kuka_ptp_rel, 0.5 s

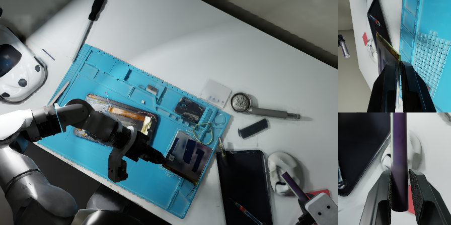R joints -60 -99 89 15 56 -20 50, 255 -283 114, 36 48 -80, 90 -41 16, 18. L joints -34 69 -46 -16 41 -46 -12, 175 36 89, 1 -83 -55, -2 55 -83, 4. Camera 153 0 861, 17 9 -98, 49 -87 0

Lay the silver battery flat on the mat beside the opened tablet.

R: GRIP(0.0)
L: PTP_REL {A1 3.76, A2 2.48, A3 3.29, A4 -1.78, A5 1.19, A6 -1.75, A7 0.78}
L: GRIP(0.0)
